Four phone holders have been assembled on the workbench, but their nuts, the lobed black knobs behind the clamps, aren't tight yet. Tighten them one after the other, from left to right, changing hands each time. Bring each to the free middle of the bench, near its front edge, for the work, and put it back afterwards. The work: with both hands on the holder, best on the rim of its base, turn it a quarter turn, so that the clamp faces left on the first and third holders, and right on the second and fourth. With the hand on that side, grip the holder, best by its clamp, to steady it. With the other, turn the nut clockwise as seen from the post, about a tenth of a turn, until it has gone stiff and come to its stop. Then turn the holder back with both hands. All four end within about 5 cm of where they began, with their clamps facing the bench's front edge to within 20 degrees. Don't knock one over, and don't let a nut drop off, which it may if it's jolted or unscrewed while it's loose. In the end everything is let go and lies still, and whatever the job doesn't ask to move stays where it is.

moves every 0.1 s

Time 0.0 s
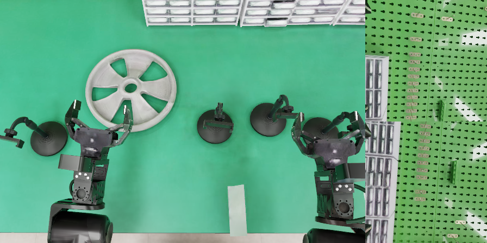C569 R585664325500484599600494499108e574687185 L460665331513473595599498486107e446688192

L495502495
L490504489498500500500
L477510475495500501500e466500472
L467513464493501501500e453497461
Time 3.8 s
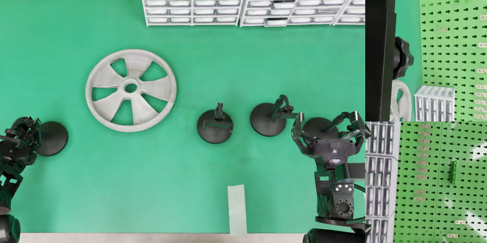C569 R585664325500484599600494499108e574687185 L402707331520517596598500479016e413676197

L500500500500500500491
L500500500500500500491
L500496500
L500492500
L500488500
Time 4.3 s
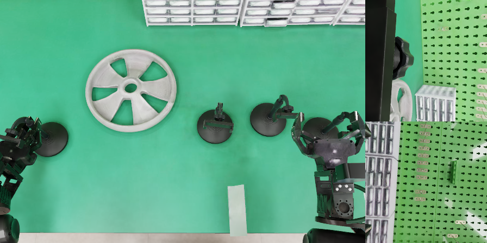C569 R585664325500484599600494499108e574687185 L402707331520518596598500479016e412676196

L498485501
L498488501
L498493501
L499495500
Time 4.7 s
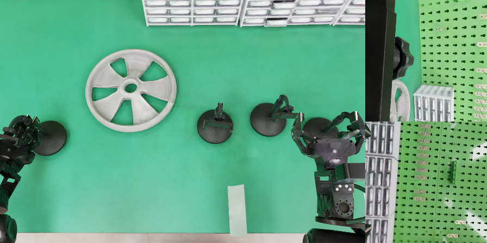C569 R585664325500484599600494499108e574687185 L402705331520518596598500479016e412676195

L499495500
L499495501
L498495501
L499496501
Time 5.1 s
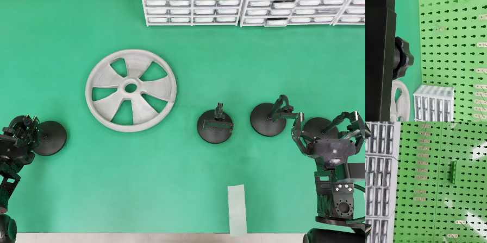C569 R585664325500484599600494499108e574687185 L402704331520518596598500479016e411676195

L499496501
L500497501
hold
hold
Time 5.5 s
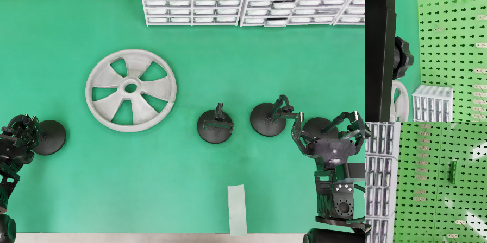C569 R585664325500484599600494499108e575687184 L402704331520518596598500479016e411676195

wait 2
R499502495500498500500 L502500495500499500490
R497504491499496500500 L503500489500497500490
R495511479498492500500e527497476 L515504479499496500490
R492515469497489500500e537494467 L527506473499496499490
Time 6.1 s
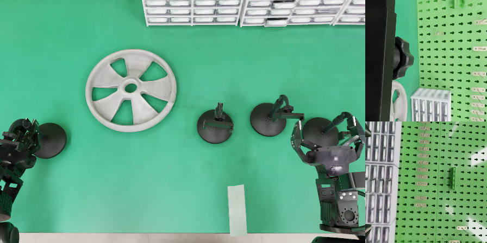C569 R583666319492485599600495508108e579686179 L405702326515517597599501485016e412678188

R488523459495485498500 L544506471499497499490
R484524454495482499500 L553507472499497500490
R488526454495482499500 L562506475
R487526455495482498500e529484465 L565507476499499499490
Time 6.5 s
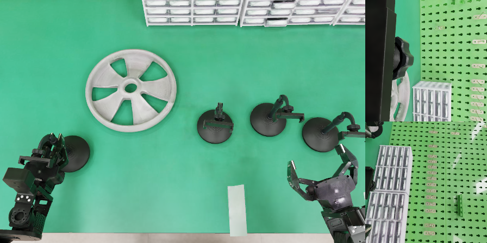C569 R576675302466491594594496533108e590683164 L424703316510516598600501490016e419682176

R481528463495481498460e528485477 L565505477
R473530469495479498460 L566505477499499499490
R466534479494477498460 L565505478
R463535486494476497470 L567505478499500499490
